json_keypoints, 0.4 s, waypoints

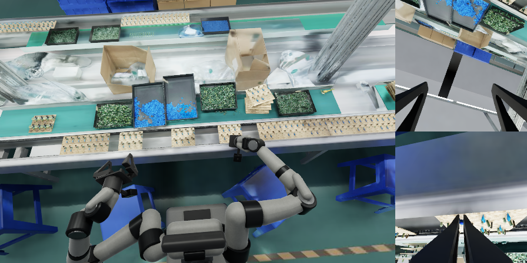R 475 -264 6, 45 -6 -89, 16 99 1, 6. L 279 256 376, 92 1 -39, -14 94 -32, 89. Camera 38 -25 1090, 43 -2 -90, -7 -100 -2
{"right": {"points": [421.6, -256.2, 112.7, 472.9, -276.6, 5.4, 477.2, -251.3, 5.6]}, "left": {"points": [169.0, 255.1, 423.4, 271.6, 307.3, 359.0, 287.3, 204.8, 393.8]}}

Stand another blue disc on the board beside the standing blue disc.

{"right": {"points": [425.3, -257.5, 116.4, 477.5, -277.7, 9.6, 481.5, -255.2, 9.7]}, "left": {"points": [169.0, 255.1, 423.4, 271.6, 307.3, 359.1, 287.3, 204.9, 393.8]}}
